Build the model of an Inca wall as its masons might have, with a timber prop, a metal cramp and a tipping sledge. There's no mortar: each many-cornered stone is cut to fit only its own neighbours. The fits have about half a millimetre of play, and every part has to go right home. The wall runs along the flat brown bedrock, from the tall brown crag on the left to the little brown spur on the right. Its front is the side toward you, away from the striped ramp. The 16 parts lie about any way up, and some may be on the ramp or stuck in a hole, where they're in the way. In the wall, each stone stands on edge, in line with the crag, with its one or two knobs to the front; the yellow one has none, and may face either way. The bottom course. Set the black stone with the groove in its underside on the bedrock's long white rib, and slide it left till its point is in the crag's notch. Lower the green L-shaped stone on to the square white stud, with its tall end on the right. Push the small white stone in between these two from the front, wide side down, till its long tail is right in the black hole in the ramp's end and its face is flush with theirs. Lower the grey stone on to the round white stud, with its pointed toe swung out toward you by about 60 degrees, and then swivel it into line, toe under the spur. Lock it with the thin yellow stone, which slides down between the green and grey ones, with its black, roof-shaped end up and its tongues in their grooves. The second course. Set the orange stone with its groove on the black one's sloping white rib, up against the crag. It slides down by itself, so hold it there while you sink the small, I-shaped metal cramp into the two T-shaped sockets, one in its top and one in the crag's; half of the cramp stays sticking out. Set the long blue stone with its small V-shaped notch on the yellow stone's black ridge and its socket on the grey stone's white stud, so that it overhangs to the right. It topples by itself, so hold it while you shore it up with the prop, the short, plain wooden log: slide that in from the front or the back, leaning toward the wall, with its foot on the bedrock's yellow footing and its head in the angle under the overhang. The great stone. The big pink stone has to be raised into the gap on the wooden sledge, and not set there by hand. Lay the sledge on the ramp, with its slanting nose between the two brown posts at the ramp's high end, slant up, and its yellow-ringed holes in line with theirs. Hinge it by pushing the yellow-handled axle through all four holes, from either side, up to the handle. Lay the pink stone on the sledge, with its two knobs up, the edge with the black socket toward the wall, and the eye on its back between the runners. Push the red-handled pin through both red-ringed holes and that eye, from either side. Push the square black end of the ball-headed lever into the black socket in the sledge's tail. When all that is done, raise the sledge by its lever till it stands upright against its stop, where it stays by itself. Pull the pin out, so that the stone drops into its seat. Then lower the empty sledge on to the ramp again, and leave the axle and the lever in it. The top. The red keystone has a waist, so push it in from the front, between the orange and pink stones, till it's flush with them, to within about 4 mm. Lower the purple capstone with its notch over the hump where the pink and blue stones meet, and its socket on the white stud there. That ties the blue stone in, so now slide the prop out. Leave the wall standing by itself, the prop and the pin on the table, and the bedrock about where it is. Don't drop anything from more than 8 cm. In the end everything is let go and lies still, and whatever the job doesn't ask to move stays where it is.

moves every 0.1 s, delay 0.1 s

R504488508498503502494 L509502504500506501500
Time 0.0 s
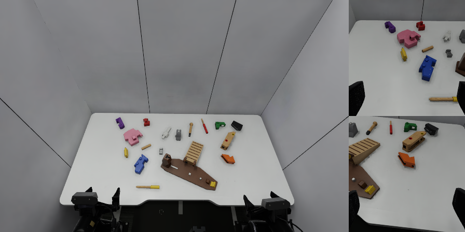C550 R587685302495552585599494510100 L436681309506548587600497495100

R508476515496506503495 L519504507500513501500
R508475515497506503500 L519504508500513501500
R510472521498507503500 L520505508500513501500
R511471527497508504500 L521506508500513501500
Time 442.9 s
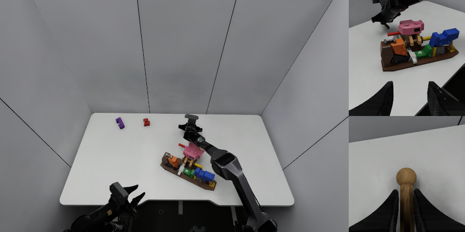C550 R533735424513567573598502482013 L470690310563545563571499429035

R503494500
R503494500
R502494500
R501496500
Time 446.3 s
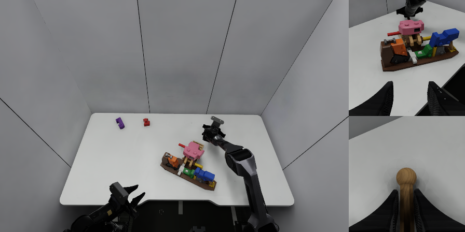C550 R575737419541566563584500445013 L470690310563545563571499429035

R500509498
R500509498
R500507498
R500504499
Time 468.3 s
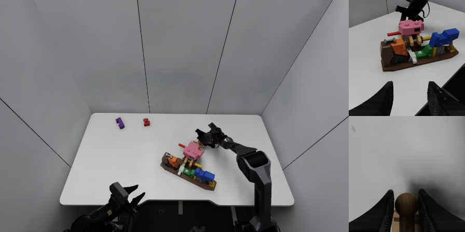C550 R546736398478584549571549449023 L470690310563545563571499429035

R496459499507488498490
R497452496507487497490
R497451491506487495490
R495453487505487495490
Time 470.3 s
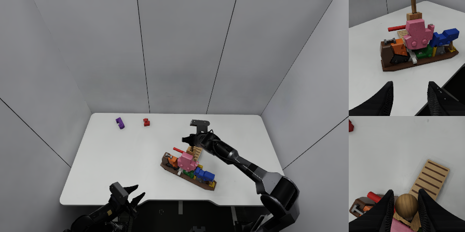C550 R528686366487581557599512505023 L470690310563545563571499429035

R497501482499501493490
R498502485499501493490
R499502487499501494490
R500502488499501495490
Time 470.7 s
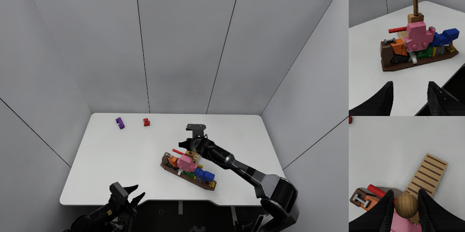C550 R525685361492582557600506506023 L470690310563545563571499429035

R501502492499502496490
R501502493499502496490
R501502492499502495490
R501502494499501496490
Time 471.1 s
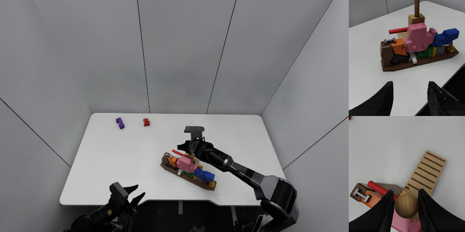C550 R524685359493582557600504506023 L470690310563545563571499429035

R501502494500501496490
R501502493500501495490
R501502494500501495490
R502502496499501496490
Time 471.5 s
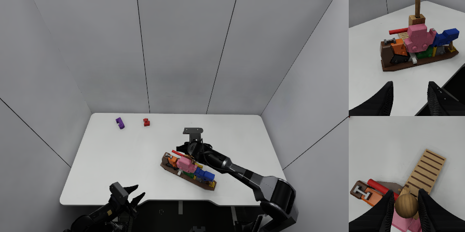C550 R523685357495582557600502505023 L470690310563545563571499429035

R501502497499501497490
R501502497
R502502497
R502502497
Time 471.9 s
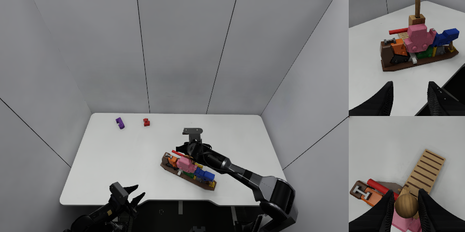C550 R523685357496582558600501505023 L470690310563545563571499429035

R502502497
R502502498
R502502499
R502502499
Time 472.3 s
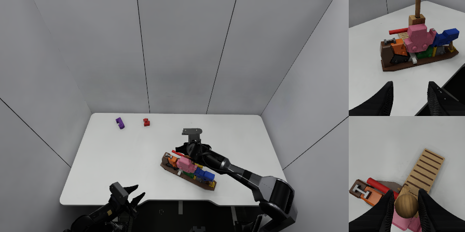C550 R523685356497582558600500505023 L470690310563545563571499429035

R502501499
R502501499
R502501500
R502501500
R502501500
R502501500
R502501500
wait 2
L502503503492498499500
L503507506485495498500
L504510509479492497500
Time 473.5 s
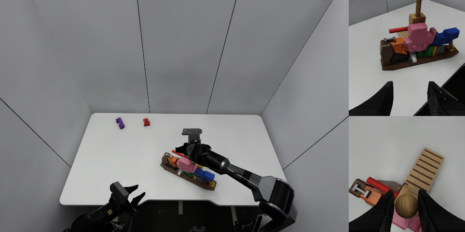C550 R523685356498582557600499505023 L470691311563547562572496430035

L505509510478491497500
L505510511478491498500
L505511510477490497500
L506513509477489497500
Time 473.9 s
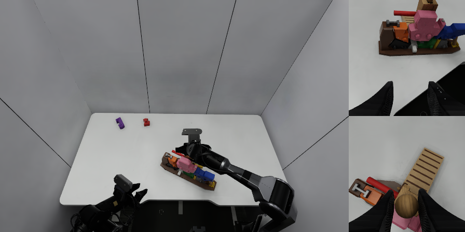C550 R523685356498582557600499505023 L471694313559558556577482439035

L506514509477489497500
L505515509478488498500
L505514510479489499500
L506515510479487499500
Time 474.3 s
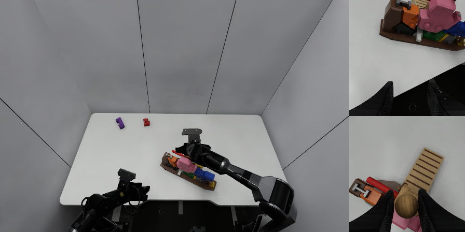C550 R523685356498582557600499505023 L473699316554570547583466456035

L506515510479487500500
L506514511479486499500
L507513512480486500500
L509511513480486499500
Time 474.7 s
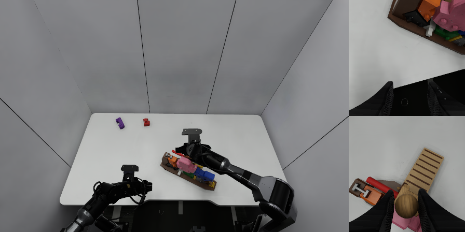C550 R523685356498582557600499505023 L474705319548580537588457478035

L510510514480485498500
L511508515481484498500
L512507517481483498500
L515504520481482497500
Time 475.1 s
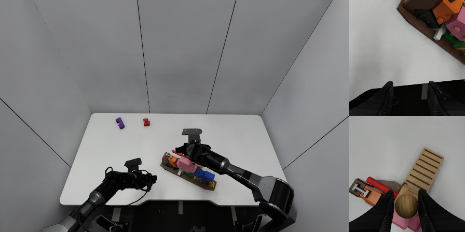C550 R523685356498582557600499505023 L477708324543586527589454502035

L517503521482482497500
L519500524483482495500
L521498526483481495500
L523495528484481494500
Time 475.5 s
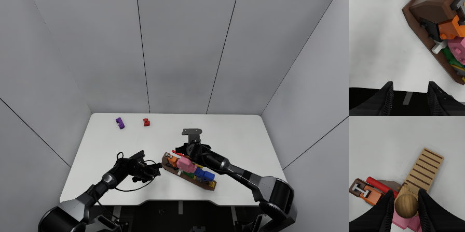C550 R523685356498582557600499505023 L484709332542589517583455532035

L525493530484481493500
L517495520489487495500
L517494520489488495500
L520493523489487495500
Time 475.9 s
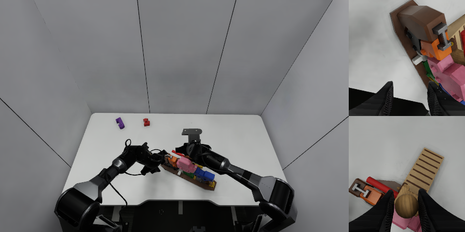C550 R523685356498582557600499505023 L491707342545589514572456553035

L518494520490489495500
L518494520490488495500
L518495519490489495500
L517495519490489495500
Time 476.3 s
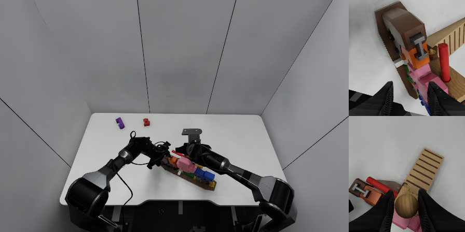C550 R523685356498582557600499505023 L497705348547587512563457564035

L512497512492492497500
L510499509492494497500
L509499508493494497500
L509499508493495498500
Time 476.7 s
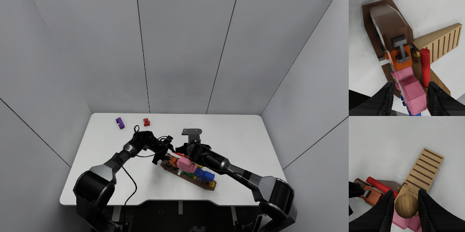C550 R523685356498582557600499505023 L502703355550586511553460574035

L508499507494495498500
L507499506495496498500
L506500505495497498500
L506500505495497498500
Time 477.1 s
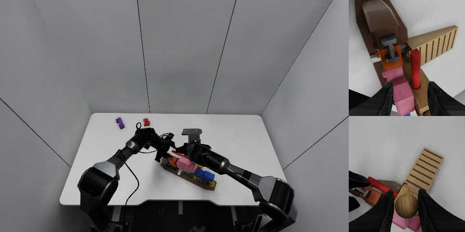C550 R523685356498582557600499505023 L504703358552585510548461579035

L506500505495497499500
L505500503496498499500
L503500501497499499500
L502501499
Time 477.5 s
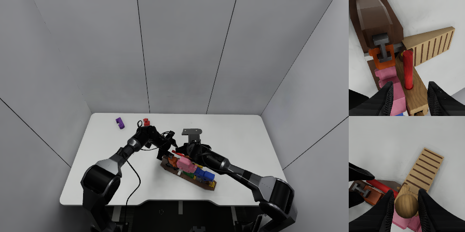C550 R523685356498582557600499505023 L506702360553584510544463582035

L501501498
L501501498
L501501498
hold
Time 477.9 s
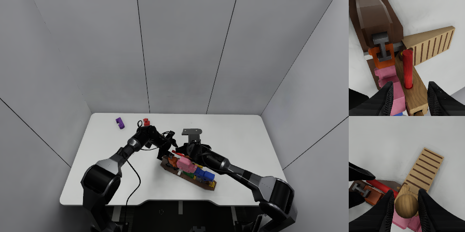C550 R523685356498582557600499505023 L506702360553584509544463582035

hold
hold
hold
hold
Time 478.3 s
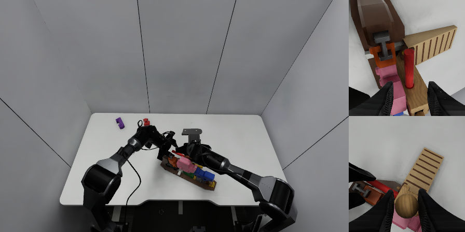C550 R523685356498582557600499505023 L506703359553584508544464582035

L505507501
L509513501
L508512501
L509512501
L509512500
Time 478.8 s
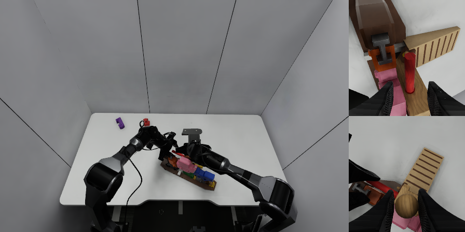C550 R523685356498582557600499505023 L508705360553585507544466583035

L509513500
L506511499
L505510499
L505510499
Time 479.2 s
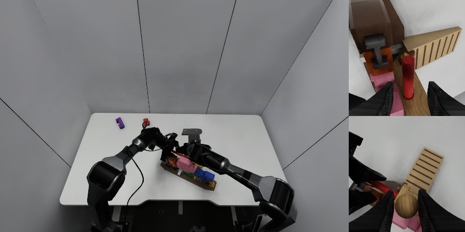C550 R523685356498582557600499505023 L510708360553584507543465583035

L506511498
L506512498
L506510498
L504507498
